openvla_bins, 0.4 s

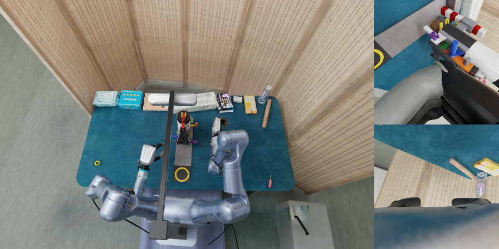R 242 18 1161, 82 7 56, -36 -70 62, 44, tips -11 97 126, -23 130 147, -29 85 92, -45 83 82, -60 78 70. L -137 141 1171, 71 -18 68, 6 -95 -31, 30, tips -2 93 115, 16 118 144, 19 65 66, 34 65 59, 50 71 53. Camera 1322, 0 -46 -89

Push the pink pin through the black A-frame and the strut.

132 132 128 129 127 138 108 128 128 128 128 128 128 128 128 128 128 128 128 128 128 128 128 128 128 128 128 128 93 128 128 128 128 128 128 128 128 128 128 128 128 128 128 128
